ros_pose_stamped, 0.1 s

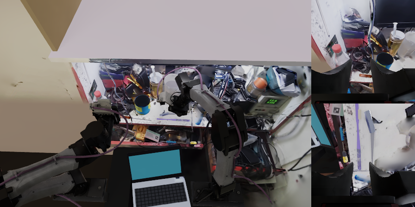R 373 -142 229, 5 36 -93, 100 -4 3, 34. L 297 167 413, 100 4 1, 4 -100 -3, 40. Camera -97 -42 1051, 54 3 -84, 3 -100 -1
right_pose: {position: {x: 0.3729, y: -0.1418, z: 0.2292}, orientation: {x: -0.707, y: -0.683, z: -0.143, w: 0.115}}
right_gripper: {position: 0.0342}
left_pose: {position: {x: 0.2965, y: 0.1674, z: 0.4126}, orientation: {x: -0.703, y: -0.003, z: -0.711, w: 0.023}}
left_gripper: {position: 0.0399}

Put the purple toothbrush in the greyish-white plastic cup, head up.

right_pose: {position: {x: 0.3630, y: -0.1487, z: 0.1962}, orientation: {x: -0.713, y: -0.681, z: -0.110, w: 0.122}}
right_gripper: {position: 0.0340}
left_pose: {position: {x: 0.2966, y: 0.1672, z: 0.4126}, orientation: {x: -0.703, y: -0.004, z: -0.711, w: 0.022}}
left_gripper: {position: 0.0398}
